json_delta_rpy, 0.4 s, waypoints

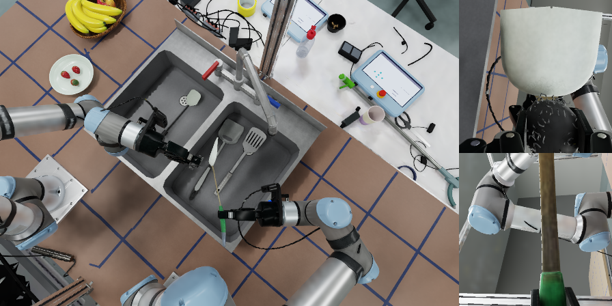R 430 -249 293, -62 76 16, -12 11 -99, 22. L 499 -90 307, 30 -94 -18, 16 -13 98, 40. Camera 492 -229 976, 13 12 -98, 64 -77 -1

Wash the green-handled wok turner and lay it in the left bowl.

{"right": {"position": {"x": -0.2, "y": -0.1, "z": 0.1}, "rotation": {"roll": 0.9, "pitch": 0.9, "yaw": 0.1}, "grip": 0.00}, "left": {"position": {"x": 3.1, "y": -0.4, "z": -1.6}, "rotation": {"roll": -0.6, "pitch": -0.8, "yaw": 0.0}, "grip": 0.00}}
